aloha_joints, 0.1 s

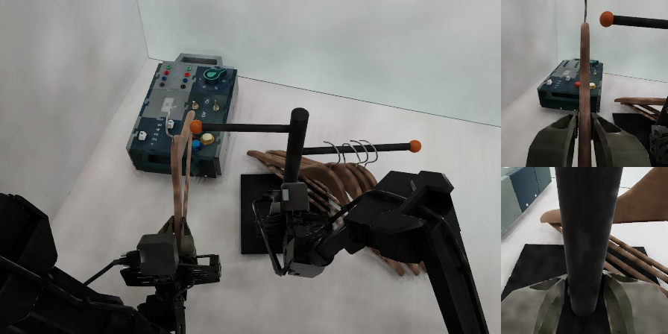R joints 52 37 38 50 -54 -14, 367 -12 59, 87 15 -46, 18 -98 2, 30. L joints -94 0 72 -106 -83 15, 199 171 221, 96 17 -21, 17 -98 2, 12. Camera -88 5 835, 56 8 -82, 14 -99 0
[-1.642, 0.002, 1.253, -1.856, -1.450, 0.262, 0.17, 0.909, 0.647, 0.671, 0.868, -0.936, -0.249, 0.45]

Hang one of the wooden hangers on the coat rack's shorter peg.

[-1.642, 0.002, 1.253, -1.856, -1.450, 0.262, 0.00, 0.898, 0.653, 0.669, 0.885, -0.925, -0.249, 0.28]
